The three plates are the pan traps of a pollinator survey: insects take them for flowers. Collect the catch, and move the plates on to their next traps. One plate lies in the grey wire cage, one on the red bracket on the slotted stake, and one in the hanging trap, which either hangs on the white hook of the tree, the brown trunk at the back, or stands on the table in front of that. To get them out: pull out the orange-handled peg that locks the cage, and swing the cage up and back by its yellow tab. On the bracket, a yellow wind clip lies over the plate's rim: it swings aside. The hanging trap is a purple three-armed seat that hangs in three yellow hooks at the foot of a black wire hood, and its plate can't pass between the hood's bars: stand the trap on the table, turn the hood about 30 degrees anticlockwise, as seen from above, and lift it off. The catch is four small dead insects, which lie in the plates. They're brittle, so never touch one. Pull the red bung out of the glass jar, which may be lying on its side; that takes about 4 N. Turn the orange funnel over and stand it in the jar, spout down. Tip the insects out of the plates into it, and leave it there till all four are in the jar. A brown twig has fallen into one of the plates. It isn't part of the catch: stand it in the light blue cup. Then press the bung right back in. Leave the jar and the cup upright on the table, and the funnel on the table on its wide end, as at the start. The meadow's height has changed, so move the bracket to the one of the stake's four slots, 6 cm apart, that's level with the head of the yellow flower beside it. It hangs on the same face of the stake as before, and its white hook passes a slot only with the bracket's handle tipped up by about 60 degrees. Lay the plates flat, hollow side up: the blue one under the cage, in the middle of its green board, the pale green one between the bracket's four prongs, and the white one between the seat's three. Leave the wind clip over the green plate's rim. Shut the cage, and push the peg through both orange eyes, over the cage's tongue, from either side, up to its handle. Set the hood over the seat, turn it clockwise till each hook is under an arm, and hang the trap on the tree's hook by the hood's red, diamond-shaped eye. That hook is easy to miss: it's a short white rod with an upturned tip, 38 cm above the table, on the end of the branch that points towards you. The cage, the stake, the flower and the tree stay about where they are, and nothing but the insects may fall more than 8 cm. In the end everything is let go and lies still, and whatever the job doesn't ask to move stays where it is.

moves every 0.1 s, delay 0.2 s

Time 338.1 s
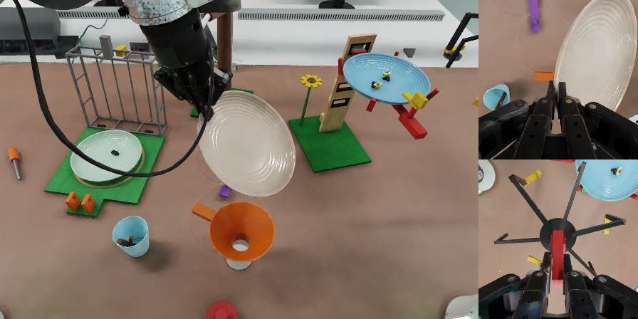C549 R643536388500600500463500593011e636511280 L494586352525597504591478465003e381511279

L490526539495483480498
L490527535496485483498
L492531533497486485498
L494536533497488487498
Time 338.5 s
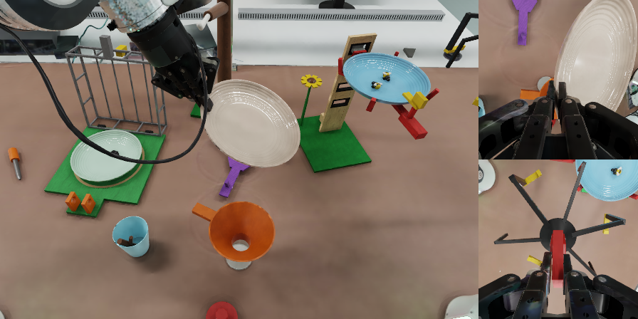C549 R643536388500600500463500593011e636511280 L493591363543590504589459480003e380511279

L496540533497488488498
L496532527498491491498
L496534527498491492498
L496535526498492492498
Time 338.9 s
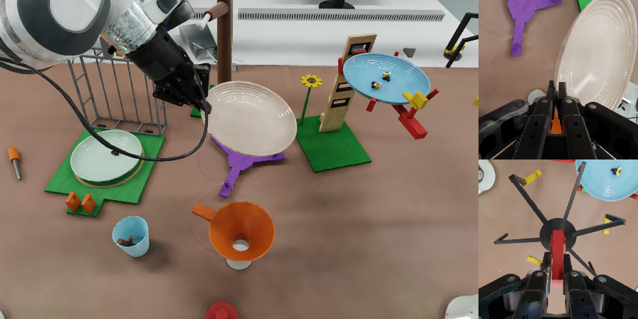C549 R643536388500600500463500593011e636511280 L492599370552585505585449488003e381511283

L496539528499491492498
L494534524499492494498
L493537524499492495498
L493538525499492495498
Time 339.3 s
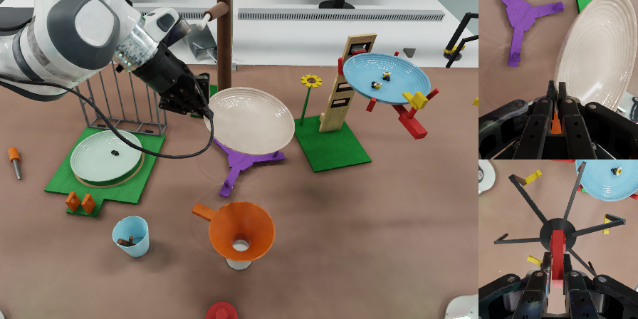C549 R643536388500600500463500593011e636511280 L493610377558581505581442494003e385512291

L494540528500492494498
L495533525500492496498
L495535527500492496498
L496536529500492496498
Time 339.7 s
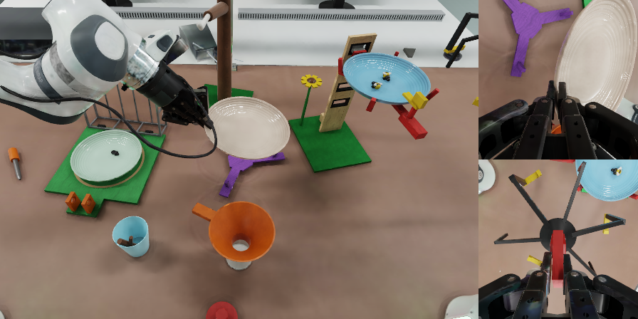C549 R643536388500600500463500593011e636511280 L492622382561579506579439497003e389514298

L495540531500492495498
L494534528500492497498
L493536529500492497498
L492537530499492496498
